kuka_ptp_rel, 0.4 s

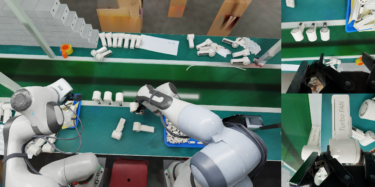R joints 46 -6 -16 -148 61 145 -120, 382 18 166, -2 59 -81, -99 -13 -7, 58. L joints 18 -63 -6 -160 -13 124 20, 344 342 389, 46 2 -89, 1 100 2, 85. Camera 11 -21 1114, 45 0 -89, 3 -100 2

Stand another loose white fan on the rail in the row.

R: PTP_REL {A1 -3.77, A2 8.53, A3 -2.17, A4 6.19, A5 11.71, A6 -10.61, A7 -9.70}
R: GRIP(18.2)
L: PTP_REL {A1 0.00, A2 -0.15, A3 0.00, A4 -0.11, A5 0.00, A6 0.00, A7 0.00}
L: GRIP(85.3)
